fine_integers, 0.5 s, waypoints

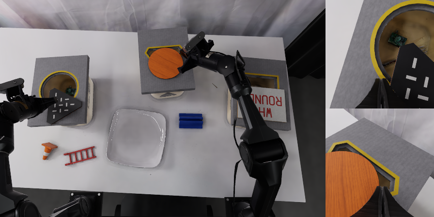R 571 -55 189, 57 59 -57, 73 -69 1, 0. L 346 445 191, 42 16 -89, 36 -93 0, 0. Camera 148 3 859, 29 2 -96, 4 -100 -1
57149,-5499,18933,-23014,-10001,-12057,0,34600,44460,19133,-29264,-5369,-6966,0

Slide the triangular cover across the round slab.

58154,-5241,18806,-22797,-9987,-12165,0,34738,44625,19113,-29261,-5320,-6864,0
